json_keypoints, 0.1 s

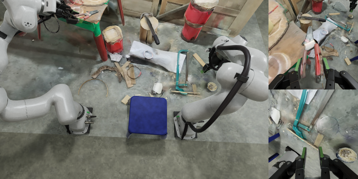R 357 -542 177, -23 37 -90, 38 -81 -44, 34. L 460 338 569, 37 -61 -70, -85 -52 0, 56. Camera -232 3 1274, 35 0 -94, 4 -100 2
{"right": {"points": [384.9, -586.4, 284.5, 346.4, -519.8, 188.5, 367.1, -563.8, 164.9]}, "left": {"points": [414.9, 410.9, 652.7, 427.5, 317.9, 568.9, 492.1, 357.3, 569.0]}}

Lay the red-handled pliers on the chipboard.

{"right": {"points": [388.1, -624.1, 263.3, 347.9, -556.3, 169.6, 366.4, -594.2, 146.6]}, "left": {"points": [458.5, 413.8, 657.4, 485.7, 331.2, 572.8, 516.2, 348.8, 572.8]}}
